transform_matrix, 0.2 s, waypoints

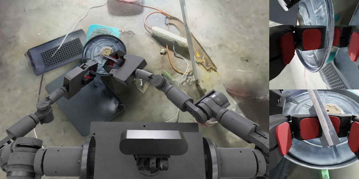R 609 223 170, 51 64 -57, 77 -63 -1, 0. L 582 285 151, 70 -49 -51, -39 33 -86, 0. Camera 3 46 1489, 30 0 -95, 1 -100 0
right matrix: 0.367 0.775 0.514 0.609 0.439 -0.632 0.638 0.223 0.820 -0.009 -0.573 0.170; gripper: 0.000
left matrix: -0.593 -0.390 0.705 0.582 -0.804 0.334 -0.492 0.285 -0.043 -0.858 -0.511 0.151; gripper: 0.000

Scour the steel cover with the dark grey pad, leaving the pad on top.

right matrix: 0.372 0.773 0.514 0.612 0.436 -0.635 0.638 0.220 0.819 -0.013 -0.573 0.170
left matrix: -0.593 -0.390 0.705 0.582 -0.804 0.333 -0.492 0.285 -0.043 -0.859 -0.511 0.151
